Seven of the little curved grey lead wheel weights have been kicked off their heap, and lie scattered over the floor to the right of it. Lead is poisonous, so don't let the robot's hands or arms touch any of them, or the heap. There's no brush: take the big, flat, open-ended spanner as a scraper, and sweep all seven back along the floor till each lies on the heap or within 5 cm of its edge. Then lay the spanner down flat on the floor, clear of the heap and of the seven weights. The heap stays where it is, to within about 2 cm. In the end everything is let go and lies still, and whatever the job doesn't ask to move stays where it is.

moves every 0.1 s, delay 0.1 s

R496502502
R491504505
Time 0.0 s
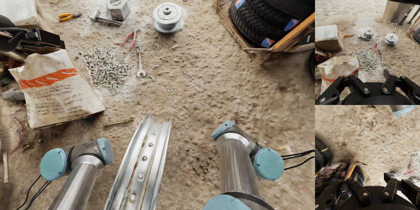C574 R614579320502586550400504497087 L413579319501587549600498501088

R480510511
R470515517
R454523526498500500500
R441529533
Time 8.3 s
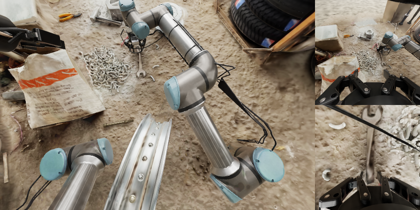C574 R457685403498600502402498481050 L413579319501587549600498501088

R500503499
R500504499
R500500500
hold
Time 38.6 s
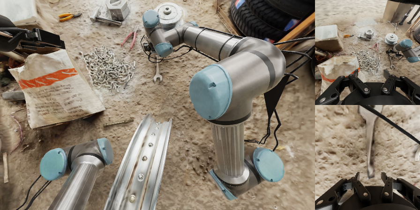C574 R491677394504597525400505495084 L413579319501587549600498501088

R527415487
R533413484
R535424482
R534434482
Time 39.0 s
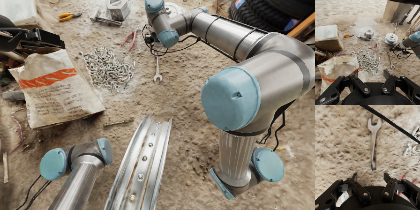C574 R498657391504597525400505495087 L413579319501587549600498501088

R529450485
R523462488
R516476492
R510485495
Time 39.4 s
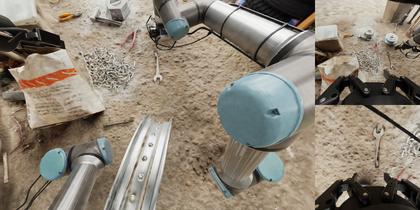C574 R504645388504597525400505495087 L413579319501587549600498501088

R505492497
R503495498
R501497499
R501498499
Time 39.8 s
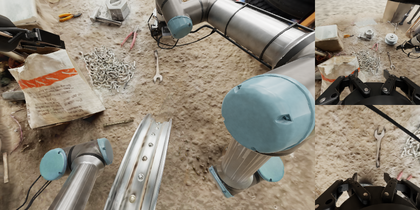C574 R505644387504597525400505495087 L413579319501587549600498501088

hold
hold
hold
hold
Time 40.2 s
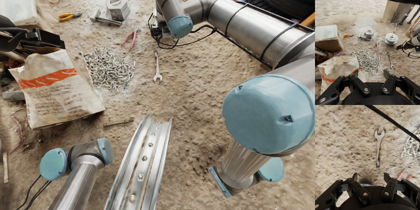C574 R506643387504597525400505495087 L413579319501587549600498501088

hold
hold
hold
hold
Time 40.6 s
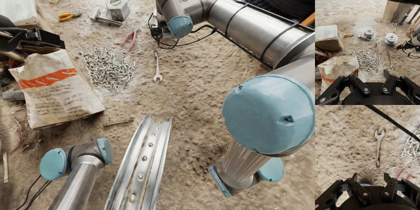C574 R506643387504597525400505495087 L413579319501587549600498501088

hold
hold
hold
hold
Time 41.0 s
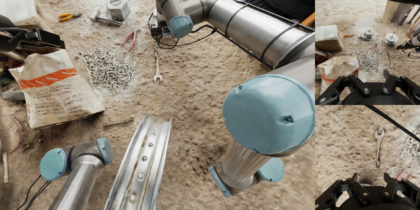C574 R506643387504597525400505495087 L413579319501587549600498501088

done
